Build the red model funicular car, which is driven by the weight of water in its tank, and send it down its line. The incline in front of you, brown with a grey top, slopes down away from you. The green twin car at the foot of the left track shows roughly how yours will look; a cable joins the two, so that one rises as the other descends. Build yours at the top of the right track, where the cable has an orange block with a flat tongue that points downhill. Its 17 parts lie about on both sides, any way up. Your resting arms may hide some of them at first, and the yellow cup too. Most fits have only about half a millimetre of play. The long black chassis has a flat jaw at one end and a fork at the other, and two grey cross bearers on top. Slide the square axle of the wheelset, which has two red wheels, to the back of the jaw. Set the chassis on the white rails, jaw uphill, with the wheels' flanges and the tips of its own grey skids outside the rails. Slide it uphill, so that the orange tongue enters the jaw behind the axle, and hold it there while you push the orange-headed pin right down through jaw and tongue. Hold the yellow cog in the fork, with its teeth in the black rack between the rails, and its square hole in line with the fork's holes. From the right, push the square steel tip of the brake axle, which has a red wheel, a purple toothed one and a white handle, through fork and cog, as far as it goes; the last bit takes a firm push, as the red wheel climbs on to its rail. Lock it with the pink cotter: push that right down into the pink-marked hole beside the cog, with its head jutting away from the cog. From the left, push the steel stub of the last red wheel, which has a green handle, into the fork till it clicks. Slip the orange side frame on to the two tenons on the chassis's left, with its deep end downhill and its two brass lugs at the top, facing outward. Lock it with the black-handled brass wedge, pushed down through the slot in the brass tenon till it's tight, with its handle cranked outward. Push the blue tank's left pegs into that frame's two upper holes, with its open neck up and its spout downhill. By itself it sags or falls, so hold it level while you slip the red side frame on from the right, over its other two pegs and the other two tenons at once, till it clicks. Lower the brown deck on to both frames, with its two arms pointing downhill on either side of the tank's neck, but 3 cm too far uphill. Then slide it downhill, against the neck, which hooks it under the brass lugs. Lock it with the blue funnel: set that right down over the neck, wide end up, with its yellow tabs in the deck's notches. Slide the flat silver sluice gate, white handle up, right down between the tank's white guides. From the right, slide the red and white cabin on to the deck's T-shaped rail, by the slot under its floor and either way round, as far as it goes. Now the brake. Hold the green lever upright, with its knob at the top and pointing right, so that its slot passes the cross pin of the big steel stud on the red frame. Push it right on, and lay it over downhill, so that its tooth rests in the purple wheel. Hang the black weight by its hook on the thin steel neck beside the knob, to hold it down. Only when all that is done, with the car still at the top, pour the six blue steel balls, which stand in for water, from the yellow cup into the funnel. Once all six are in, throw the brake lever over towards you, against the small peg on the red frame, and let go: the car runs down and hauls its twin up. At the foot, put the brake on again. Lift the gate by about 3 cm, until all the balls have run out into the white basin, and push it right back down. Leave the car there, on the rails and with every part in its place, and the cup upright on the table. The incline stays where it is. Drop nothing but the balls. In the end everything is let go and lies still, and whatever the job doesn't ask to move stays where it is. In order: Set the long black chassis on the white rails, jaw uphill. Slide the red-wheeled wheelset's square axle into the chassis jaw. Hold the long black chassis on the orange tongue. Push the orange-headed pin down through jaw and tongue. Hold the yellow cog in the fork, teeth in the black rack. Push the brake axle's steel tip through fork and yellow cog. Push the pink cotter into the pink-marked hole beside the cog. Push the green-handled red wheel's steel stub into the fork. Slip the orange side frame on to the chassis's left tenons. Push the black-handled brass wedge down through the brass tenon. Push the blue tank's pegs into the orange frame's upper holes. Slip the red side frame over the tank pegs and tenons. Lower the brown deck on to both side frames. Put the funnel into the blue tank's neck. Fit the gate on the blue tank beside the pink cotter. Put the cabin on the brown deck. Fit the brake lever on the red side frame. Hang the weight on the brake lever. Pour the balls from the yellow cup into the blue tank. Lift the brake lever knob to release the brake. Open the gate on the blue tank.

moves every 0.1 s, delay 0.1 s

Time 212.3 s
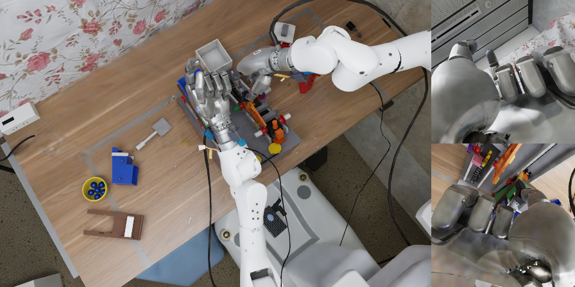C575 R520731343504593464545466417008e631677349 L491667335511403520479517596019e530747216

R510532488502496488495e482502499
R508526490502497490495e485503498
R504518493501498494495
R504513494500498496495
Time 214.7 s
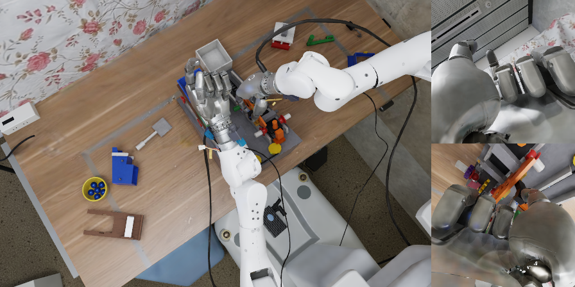C575 R524746337520592467544462419008e625679348 L491666335511403520479517596019e530747216

hold
R502505498
R503508497
R503511496
R503511495
R503507497
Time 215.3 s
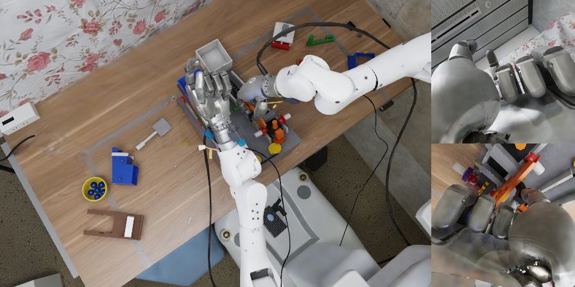C575 R525749336520592467543462418008e626680348 L491666335511403520479517596019e530747216

R503506497
R503506497499500499495
R503507496
R503507495
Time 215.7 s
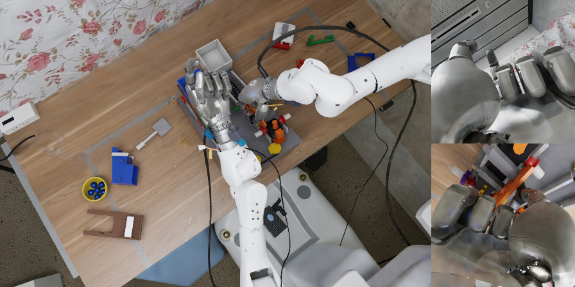C575 R526751336520592467543462418008e626681348 L491666335511403520479517596019e530747216

R505508494498499498495
R506509493497499497495
R506508493498500498495
R506508493498500498495
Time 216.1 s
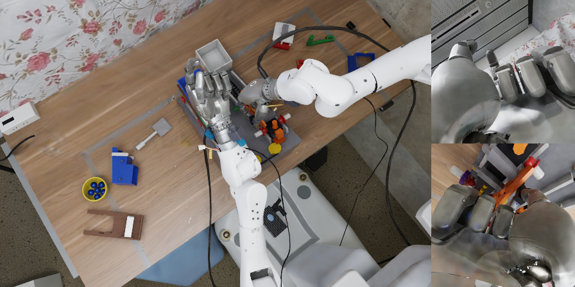C575 R526751335520592467544462419008e626682348 L491666335511403520479517596019e530747216

R506508493498500498495
R506508493498499498495
R506508494498499497495
R506508494498500497495
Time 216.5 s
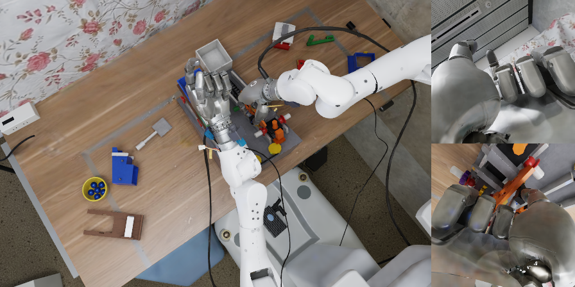C575 R526751335520593467544462418008e626682348 L491666335511403520479517596019e530747216

R506508494498500497495
R506508493498500498495
R506508493498499498495
R506508494498499498495
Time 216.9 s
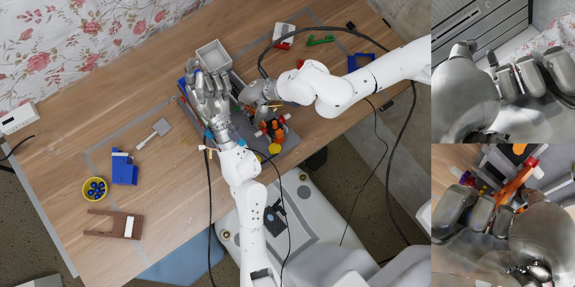C575 R526751335520592467543462418008e626682348 L491666335511403520479517596019e530747216

R506508494498499498495
R506508494498500497495
R506508494498500497495
R506508494498500498495
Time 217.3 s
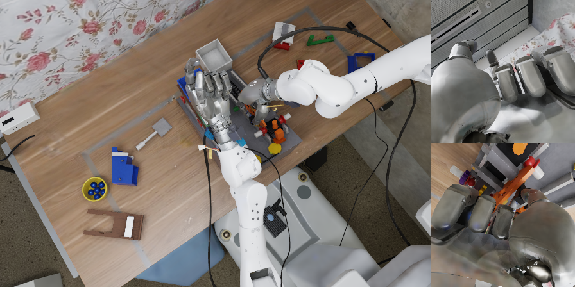C575 R526751335520592468544462419008e626682348 L491666335511403520479517596019e530747216

R506508494498500498495
R506508494498500498495
R506508494498500497495
R506508494498499497495
R505506495498499498514 L502497498499499503500
R504505496499500499506 L505493496499498505500
R503503497499500499511 L511486492497496512500
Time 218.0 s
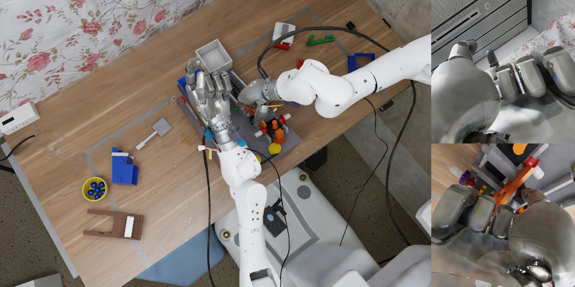C575 R526752335520592467544461419010e626682348 L491666335514403521477517596019e529747215

R499499501500500500509 L517481488496494517500
R497491504500500501511 L522478484495492523500
R495485507501500501507 L527477483494492527500
R493475510 L530481484494492529500
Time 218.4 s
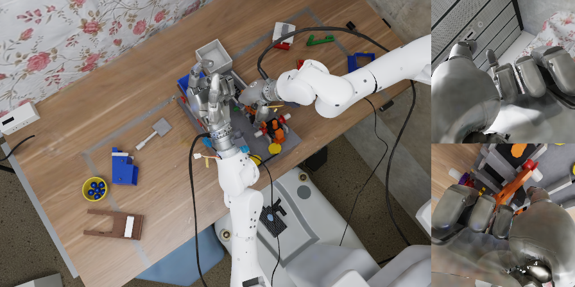C575 R526751335521592467544461419023e626681348 L499658330537412529464515592019e522745209

R492469512 L531484485494493530500
R495476509498500502500 L531492488494494530510
R500487506495500503500 L530496488494493530510
R509493511489501506500 L529505490493494530513
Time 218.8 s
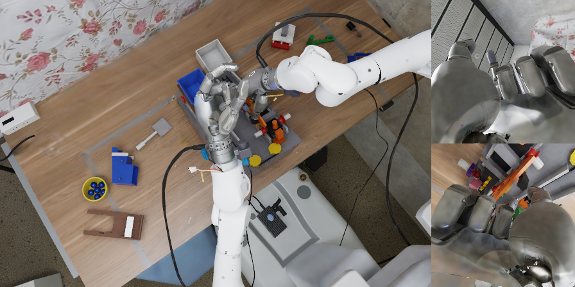C575 R524742339519592465545460420025e630678349 L514654324569441542449502586028e509738199

R513491517484501509500 L528510491493495530509
R513483537484506514500 L526518494493495530513
R511476551485509517500 L524523494493495530509e481476476
R507484563491514516500 L519532496493496530513
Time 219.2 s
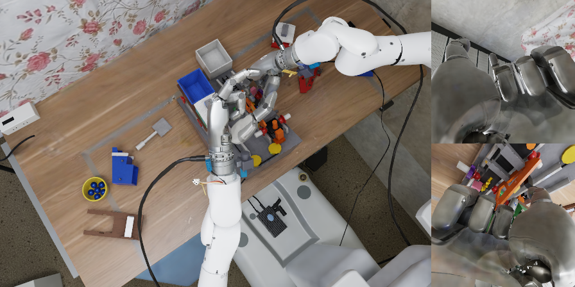C575 R529737347505585447549452428025e642682348 L523659322582474551445489583041e500730190

R502495567495518513500e519518493 L516537496493496530509
R505516559503516506496e510519494 L510544497492497530513
R510531554510513501500 L506549496492497530509
R518543540517507495500 L499554497491497530512
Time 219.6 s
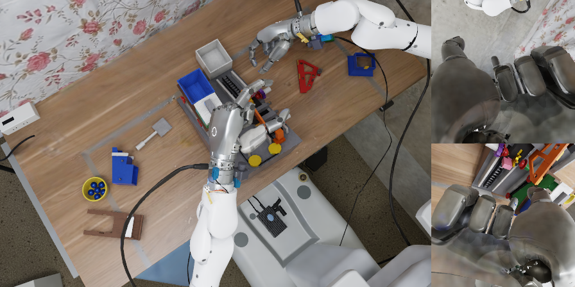C575 R531738375480585451538461416023e652688345 L530677320580521556450472582059e494718180

R526549533521503490500 L495559497491497529509
R532553520522499487500 L488562497491498529512
R536554513522497486500 L483564496490498528509
R540553508519498486500 L477563496491498527510e499489492
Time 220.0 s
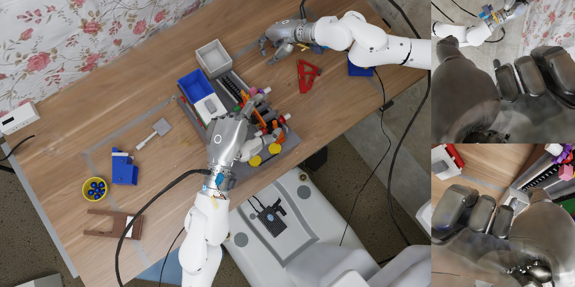C575 R542757388494598483533486407023e655692343 L526701318561559553462463585074e490708174

R542553505516500486500e511517491 L476562495491498526507e502497495
R545551506512503486500e509519491 L471558495492498523500
R548551505509506487500 L469556495492499523500
R548544507508509490500 L465556494492499523500e500500500
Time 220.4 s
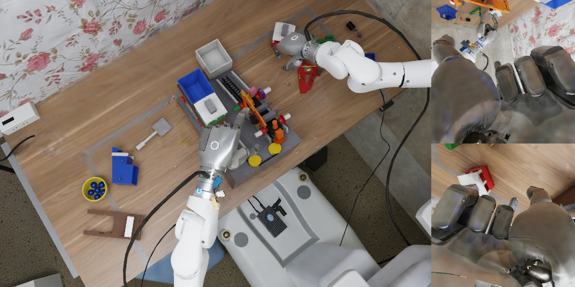C575 R557773392510599502529500404023e659696341 L517722317537580547473461588080e490705172

R546539507507511492500 L464555493492499523500e503507501
R540532506505511494500 L460550493492498521500
R534527503504510495500 L459548493492498521500
R527520502503508496500 L456547491492499522500e500505504
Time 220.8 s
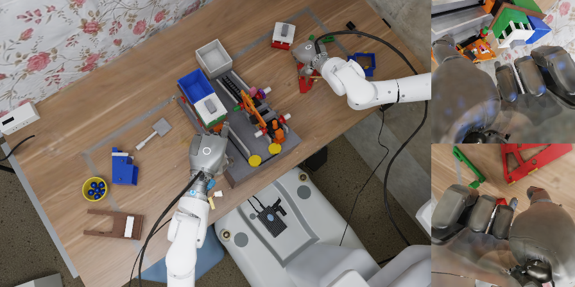C575 R574786396521597510515507401023e660702338 L502744314507592538485464592080e490704173

R522516501502506497500 L455546491492500521500e501510505
R514511502502504498500e502513493 L452542492492499520500
R509507501501503499500e502512493 L450539492492499521500
R504506498 L449536490492499521500
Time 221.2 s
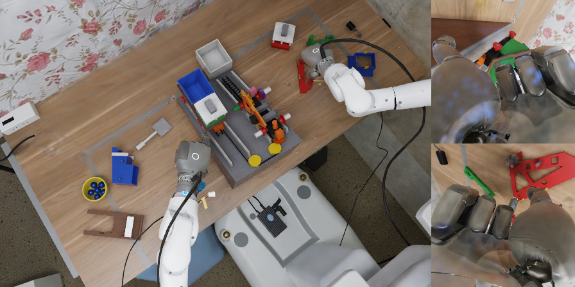C575 R582791397525596512507510401023e660706336 L480764309472593525496473596080e489706175

R502503499 L448534489492500521500e500509508
L445530489491500522500e500511509
L444528489492499521500
L447522490493499520500
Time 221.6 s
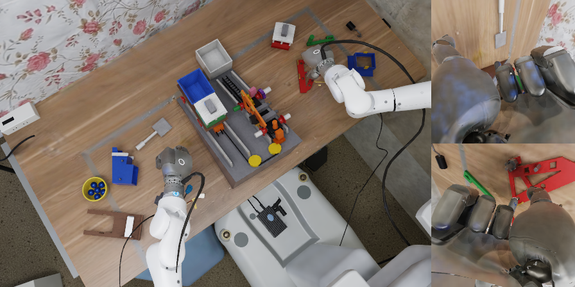C575 R583792397525596511506510401023e661707336 L461775305447583515503483599080e488707178

L450519490492500519500
Re502506496 L457514492493500517500
Re503507495 L462510494494500515500
R501502499 L471508495496500511500
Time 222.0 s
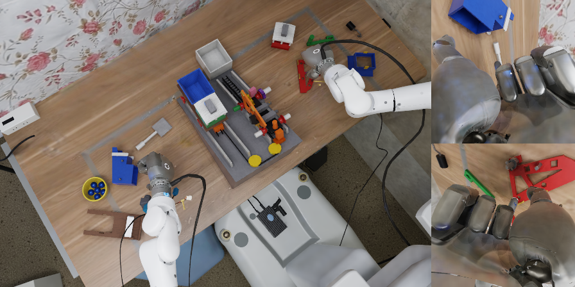C575 R582792397525596511506510401023e661708335 L439782300424565507506496600080e487709181

L476506496497499508500
L485504497498499505500
L491502499499500503500
L496501500
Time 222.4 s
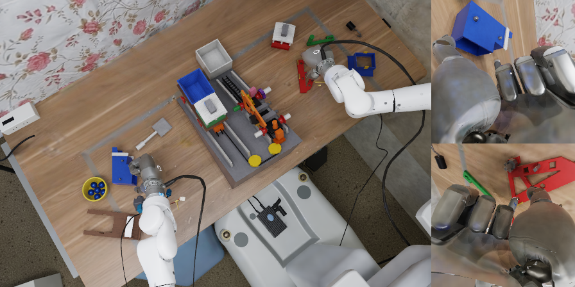C575 R582792397525596511506510401023e661708335 L433783299419558504505500600080e487710183

Le502505501
Le503505501
hold
hold
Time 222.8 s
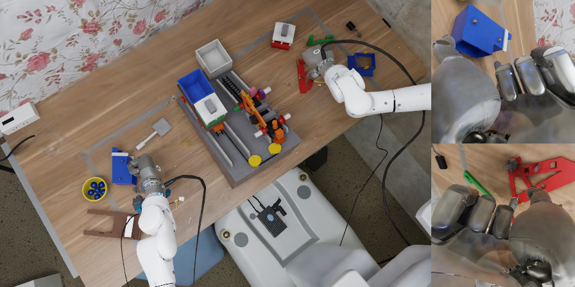C575 R583792397525596511506510401023e661709334 L432783299418557505506500600080e487711183

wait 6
R501510500 L494509500
R503521501500499500500 L489517501500500498500
R505523500 L489518500
R506518500 L491512501
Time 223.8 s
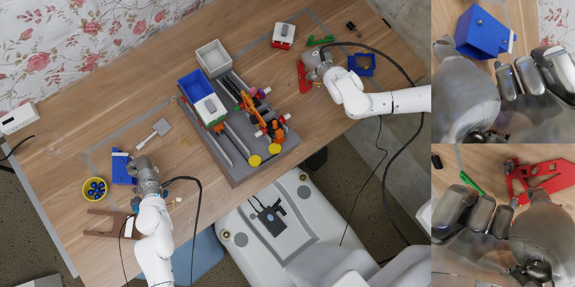C575 R583797398525596512507510401023e661711334 L430788299419559505506500600080e487712185

R502510501 L493510502
R501507501e501509494 L493510502
R501506501e501509494 L496506502500500500490
R503507499 L499502502500500500490
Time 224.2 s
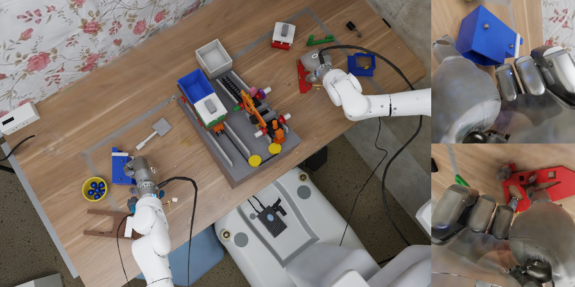C575 R584801398525596512507510401023e661714332 L427793299420559504506500600077e488715187

R502506499500500500490 L501501502500500500484
R500505500500500500490 L501501502500500500490
R499505500500500500493
R499505501
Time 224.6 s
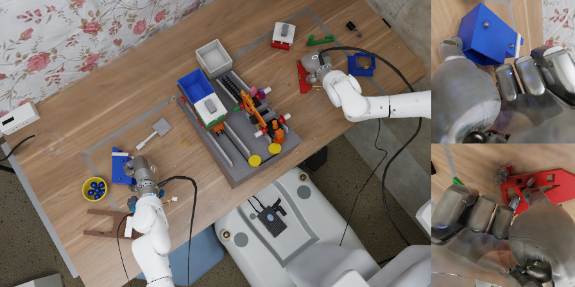C575 R584802398525596512507511401009e661715331 L427793300420559505506500600062e488715188

R500504500500500499493 L500501500500500500460
R501503498499500499495 L500501500500500500460
R501503497 L500501500500500500460
R501503498e501504497 L500500500500500500460
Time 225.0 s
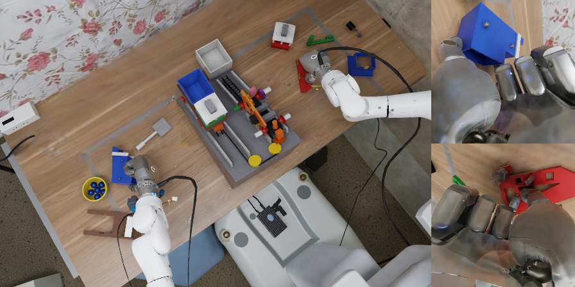C575 R583803399525596513507511401006e660716331 L427793300420559505506500600062e488715188

R501503498e501504497 L500500499500500500460
R501495497 L501492499
R501486497 L501484500
R500473500 L499471501
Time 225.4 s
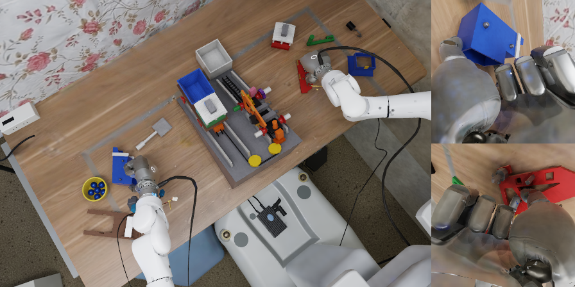C575 R584802397526596511507509401006e661715331 L428792299420560504506501600062e487714187

R498461505 L497462502
R496470507503500501498 L497472502
R496485506e503500499 L497486502
R498495502 L500497500
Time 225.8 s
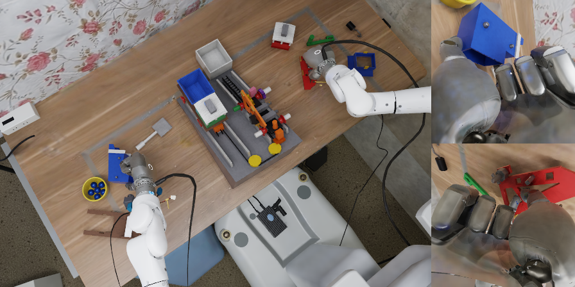C575 R584793397526596511507510401006e663711332 L427782299420559504506500600062e486710185

R499497502 L500498500
R499496504 L500497501
R498495504 L499497501
R499496503 L499497501
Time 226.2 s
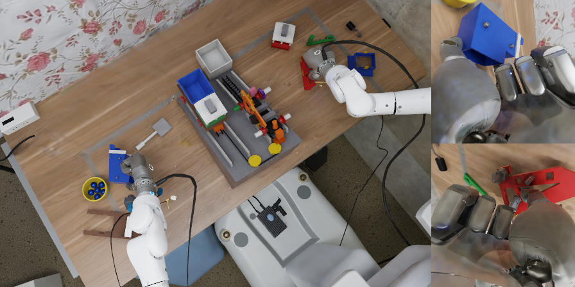C575 R584793397526596511507510401006e663712332 L427782299420559504506500600062e486710185

R499498501 L499498501
hold
hold
hold
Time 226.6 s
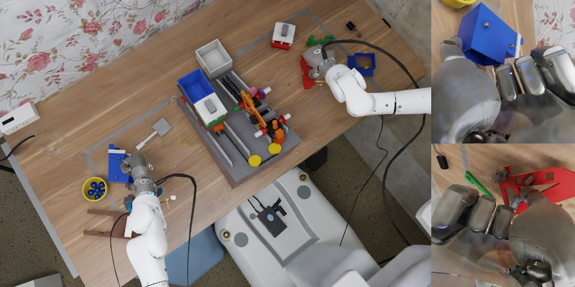C575 R584792398526596512507510401006e663712332 L427782300420559505506500600062e486710185

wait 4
L504501500500500497490
L509501501501500494490
L517499504503499488490
L523498506504499483490
L528486513507498478490
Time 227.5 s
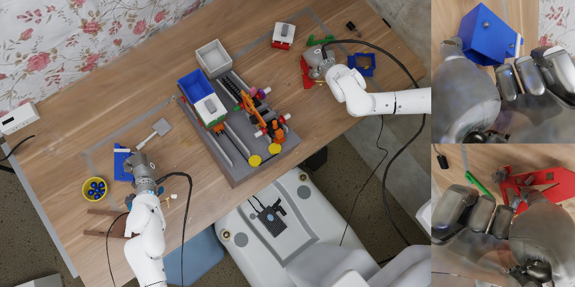C575 R584792398526596512507510401006e663712332 L433782301428569506505497600062e486710186

L529472520510496475490
L515453526512493479490
Re503505496 L502444528512491484490
Re503506495 L493439528511489488490
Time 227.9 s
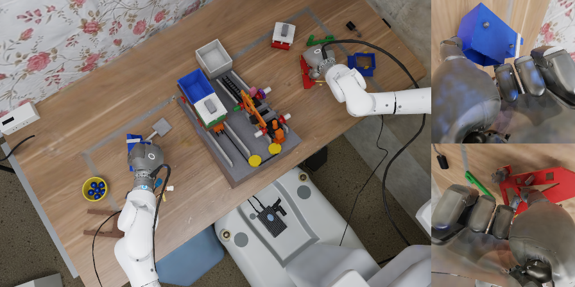C575 R583792398526596512507511401006e663712332 L444770309454588513495483598062e485710188

R502502500 L491438528510488489490
L494437528509488490490
L499436529508488490490
L509438530508491488490
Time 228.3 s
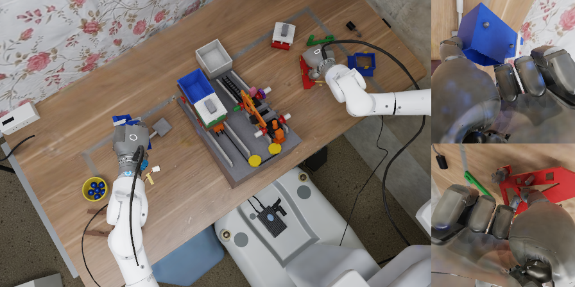C575 R584792398526596512507510401006e663714331 L442747319466593516474474593062e484711193

L518440531508493487490
L529445532508496488490
L537449532509499489490
L545455531510502489490
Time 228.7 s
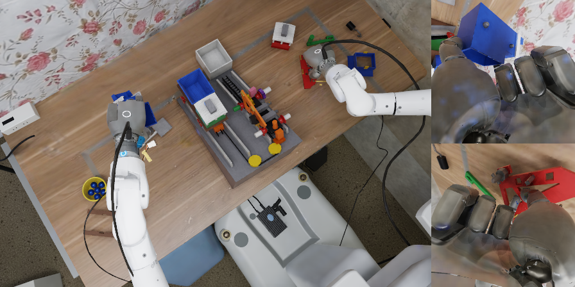C575 R584792398526596512507510401006e663714331 L452724332484596524460471587062e483713202

L548461529510504489490
Re502505496 L551465527510506490490e503507516
Re502506495 L552467526510506491490e505507516
R496496499499499503498 L554468524511507491490
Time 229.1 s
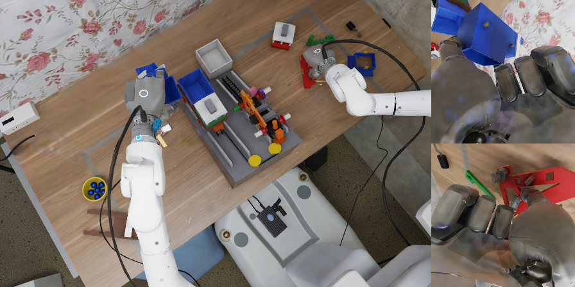C575 R584792398526596512507510401006e664714330 L470710342499593538460465585062e485717210

R493491500498499505498 L557469523512508491490
R485477503498498510498 L558472522513507490490
R478467504497497514498 L560474520512507489490
R469455505495495520498 L563484518510506488490
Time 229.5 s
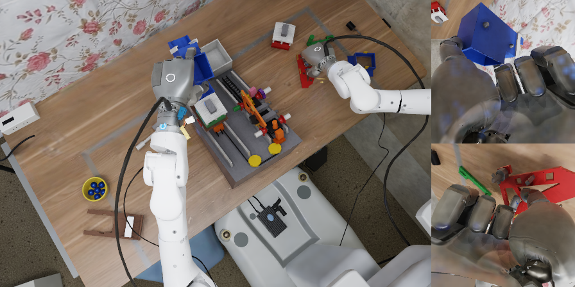C575 R578787397513599507509506401006e667712329 L492698351516584552463456582062e490723216

R464447504494494524498 L564490517508506487490
R464443503494494526498 L564509514503505486490
R465445500494494527498e516504486 L561522512498503486490
R469454494493494528498e515512481 L552541507492501488490
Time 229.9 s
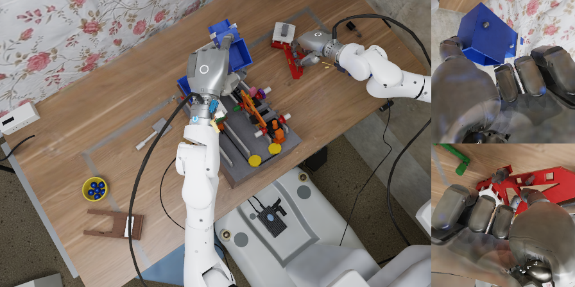C575 R564769396482598496516499401006e673709327 L512697357531577556459457581062e497730221

R474462489492495529498 L545551502489501490490
R481474481491495528498 L534560496486499492490e515513492
R484480476491494528498 L528563492485498494490
R490492468491494528498 L521560489485498496490
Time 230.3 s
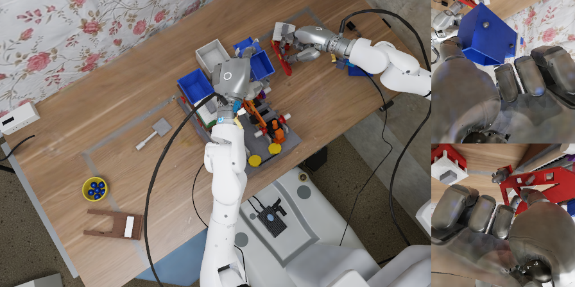C575 R550753387441578479528496404005e678717318 L528720357540581543453478585062e506736220

R493498464491495527498 L517556487486498496490
R498507461491495524498 L511547486488498497490
R500510461492495523498 L509542486490498498490
R502513466494496519498e491528470 L506533488492498499490
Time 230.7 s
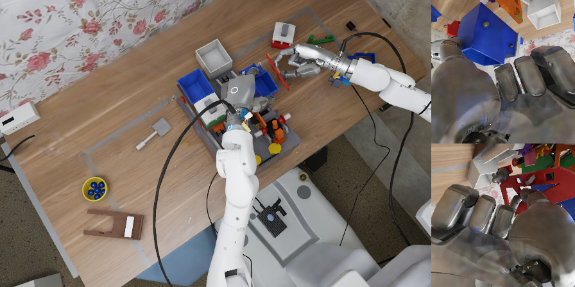C575 R546751373421552467537497407005e678727308 L532737353542585532450493586062e509739217

R502515469494497515498 L506527489493499499490
R502511476496497511498 L504517493496500500490
R502509481497498509498 L502511496498500500490
R502506488498499506498 L501506498
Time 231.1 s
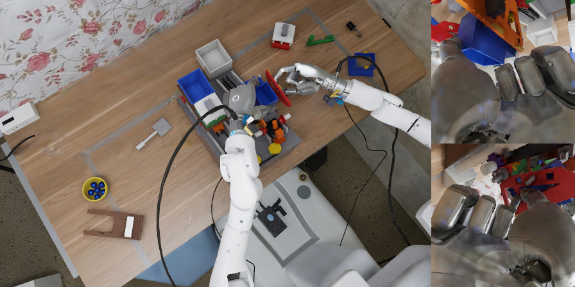C575 R546754362414531460542498409005e674735299 L533745349543587526448500586062e510740215

R502505492499499504498 L501504499
R503502496 L500502499
R502502499 L500502499
R502500500
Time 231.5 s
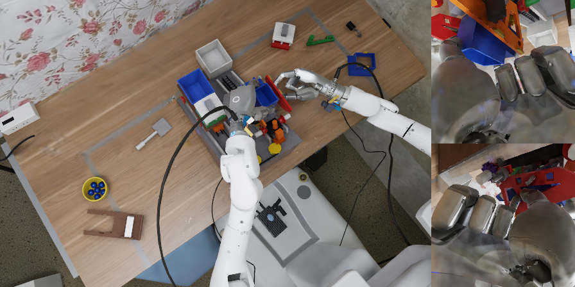C575 R546756359413526459543499410005e672738298 L533746349543587525448501586062e510740214

R502500499
R502500499
R502500499
R502500499
hold
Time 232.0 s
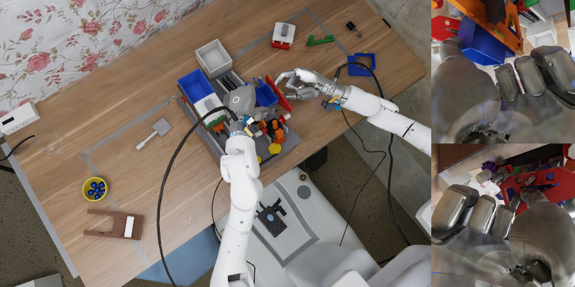C575 R546756359413526459543499410005e672738297 L533747349543587525448501586062e510740214

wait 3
L499499500
L497499499501499499490
L497499499
hold
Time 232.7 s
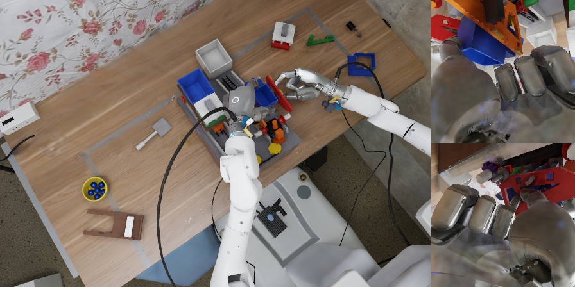C575 R546756359413526459543499410005e672738297 L533747349543586526448500585062e510740214

hold
hold
hold
hold
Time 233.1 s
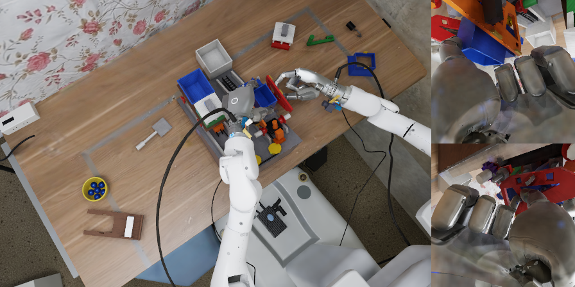C575 R546756359413526459543499410005e672738297 L533747349543586526447500585062e510740213

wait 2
L498500499
L496501498
L494501497
L493501497
L496500498
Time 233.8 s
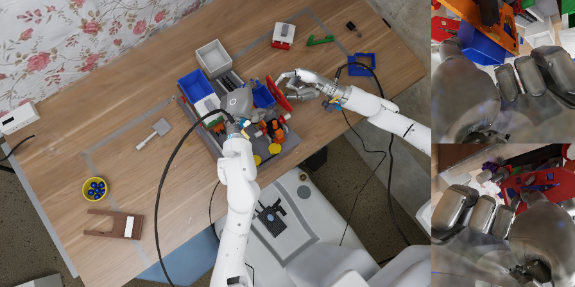C575 R546756359413526459543499410005e672738297 L531747348543586526448500585062e510740213

L498501499
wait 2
R498500499
R496500497
R494500497
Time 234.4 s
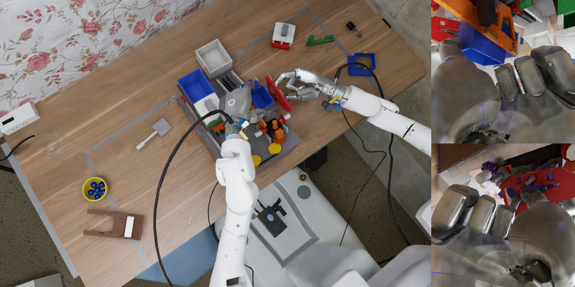C575 R546756359413526459543499410005e672738297 L531746347543586526448500585062e510740212

R493500497
R493500497501501500498
R493499497
R494499497
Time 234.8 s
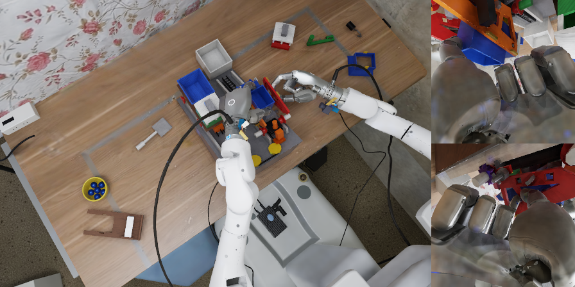C575 R544756357413527459542500409005e672738297 L531746347543586526448500585062e510740212

R494500497
R493499497
R493499497
R495499498
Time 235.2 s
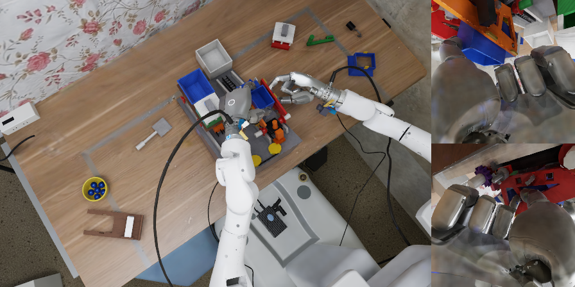C575 R542756356413527460542500409005e671739296 L531746347543586526448500585062e510740212

R498500499
hold
hold
R496500498
R494501496
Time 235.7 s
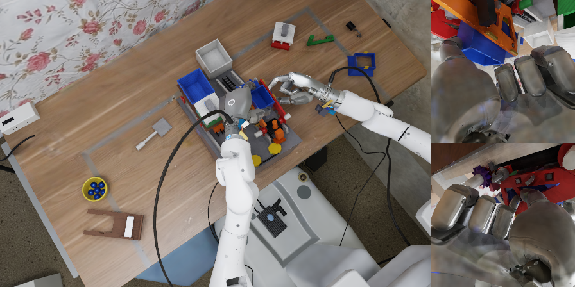C575 R541756356413527460542500409005e670739296 L531746347543586526448500585062e510740212

R494501496
R495500495
R496500493500498500498
R497500493
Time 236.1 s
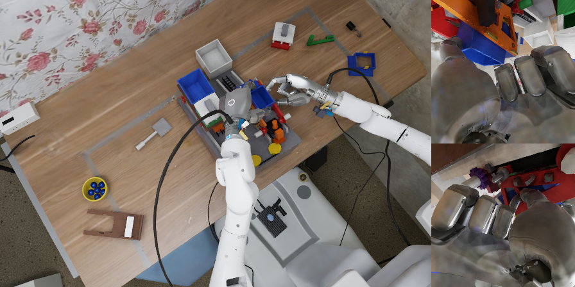C575 R539756355412527460542500409005e670740296 L531746347543586526448500585062e510740212

R497500494
R497500494
R497500494
R497500494
R498500494
R498500494
R497500494
R498500495
R498500495
R498500495
R498500495
R498500494
R498500495
R498500496500499500514
R499500497500499500506
R499500498
R499500499
